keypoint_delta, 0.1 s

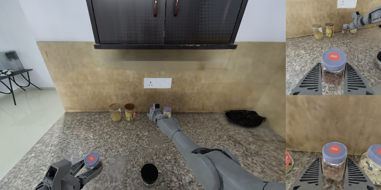R 86 619 774, -7 50 86, 100 0 8, 76. L -239 556 310, 30 53 80, 94 0 -35, 74. Base. Camera 675, 0 50 87, 100 0 0

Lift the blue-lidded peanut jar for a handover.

R500500500478500498522500502 L503500504490500503510500496 B500500500
